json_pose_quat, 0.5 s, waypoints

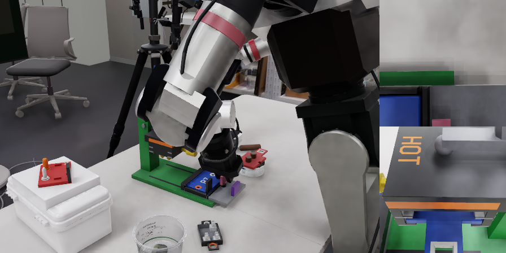R 351 -54 143, -7 81 -58, 100 9 0, 40. L 169 21 55, 4 -42 -91, -100 -9 0, 23. Camera -308 795 590, 56 -73 -39, -79 -61 0
{"right": {"position": [0.351, -0.054, 0.143], "rotation": [0.337, -0.600, -0.656, -0.310], "gripper": 0.040}, "left": {"position": [0.169, 0.021, 0.055], "rotation": [0.146, 0.720, -0.659, 0.160], "gripper": 0.023}}

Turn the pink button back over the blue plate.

{"right": {"position": [0.351, -0.053, 0.142], "rotation": [0.337, -0.603, -0.651, -0.313]}, "left": {"position": [0.169, 0.019, 0.053], "rotation": [0.147, 0.716, -0.663, 0.160], "gripper": 0.000}}
